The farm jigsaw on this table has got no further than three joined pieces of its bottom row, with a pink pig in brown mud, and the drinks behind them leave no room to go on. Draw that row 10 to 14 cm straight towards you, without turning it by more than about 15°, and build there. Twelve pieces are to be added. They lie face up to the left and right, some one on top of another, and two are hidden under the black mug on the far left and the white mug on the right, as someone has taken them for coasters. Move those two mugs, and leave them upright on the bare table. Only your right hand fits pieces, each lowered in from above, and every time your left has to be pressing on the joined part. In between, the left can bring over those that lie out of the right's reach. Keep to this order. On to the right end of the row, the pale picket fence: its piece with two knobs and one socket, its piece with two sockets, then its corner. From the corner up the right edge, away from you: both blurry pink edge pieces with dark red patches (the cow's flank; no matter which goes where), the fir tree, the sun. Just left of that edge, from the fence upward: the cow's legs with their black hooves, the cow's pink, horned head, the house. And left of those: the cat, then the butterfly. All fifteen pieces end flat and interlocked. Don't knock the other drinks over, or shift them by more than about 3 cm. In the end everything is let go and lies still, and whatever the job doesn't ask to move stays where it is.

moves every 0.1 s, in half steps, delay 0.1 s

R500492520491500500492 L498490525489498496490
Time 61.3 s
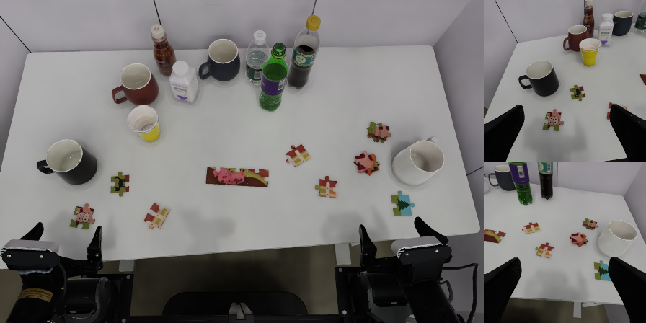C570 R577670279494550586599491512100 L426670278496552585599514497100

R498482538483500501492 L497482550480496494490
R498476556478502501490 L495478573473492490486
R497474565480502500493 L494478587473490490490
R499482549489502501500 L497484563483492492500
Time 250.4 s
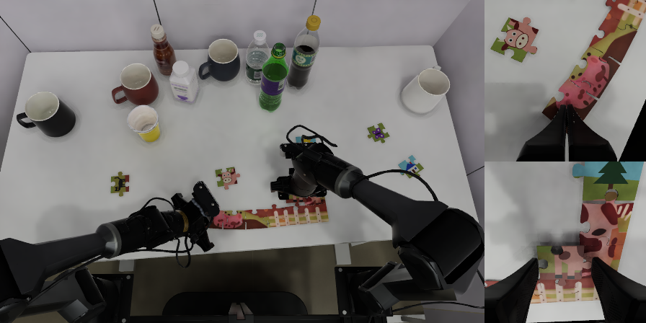C570 R542712305503600499600497507059 L488714289539588526555500417000

L488508497
L485510496
L482512495
L480516494
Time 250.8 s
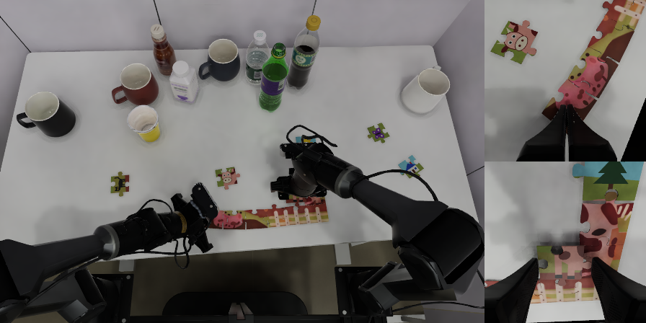C570 R542712305503600499600497507059 L488714289541587527555500416000

L479520492
L479518492495496504500
L479518492496496506500
L478518491494496507500
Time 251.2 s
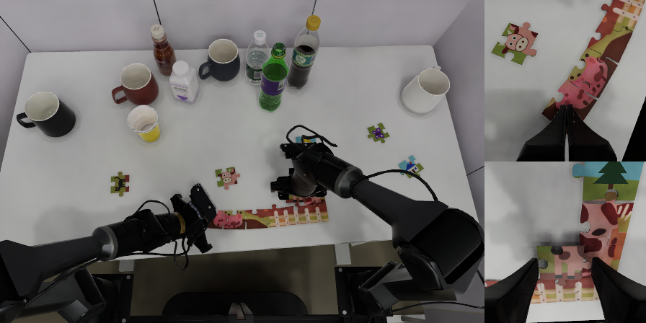C570 R542712305503600499600497507059 L488714289542586528554500416000

L478518491494496507500
L478518491494498507500
L478518491494496507500
L478518491494496507500
L478518491494496507500
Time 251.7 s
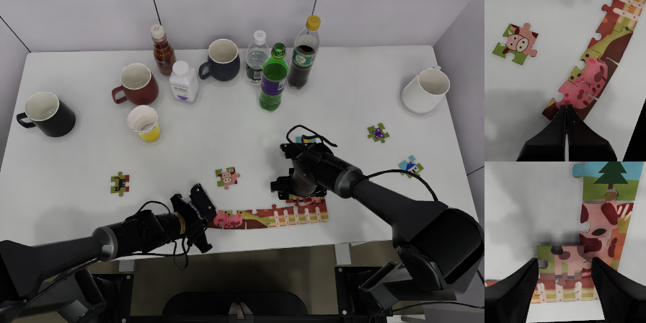C570 R542712305503600499600497507059 L488714289542586528555501416000

L478518491494496507500
L478518491494496507500
L478518491493496508500
L478518491493496508500
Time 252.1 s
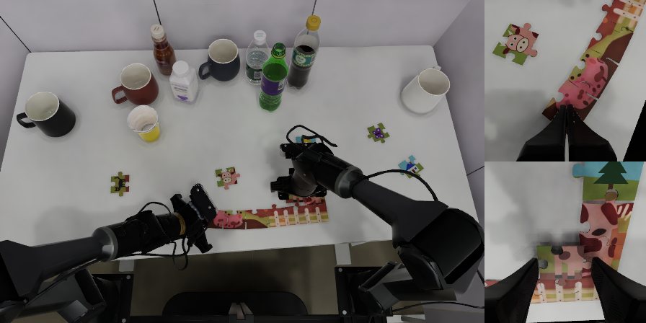C570 R542712305503600499600497507059 L488714289542586528555501416000

L478518491494496507500
R497504495500498500490 L478518491494496507500
R495506489 L478518491492496506500
R497506488 L478518491493496508500
R498508492 L478518491494498507500
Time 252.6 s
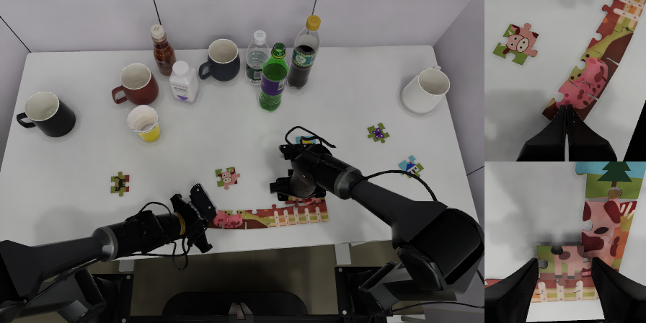C570 R541713304503600499600497509059 L488714289543586528554501416000

R500510496 L478518491493496508500
R499508498 L478518491493496508500
R500506500 L478518491494496507500
R502504499 L478518491494496507500
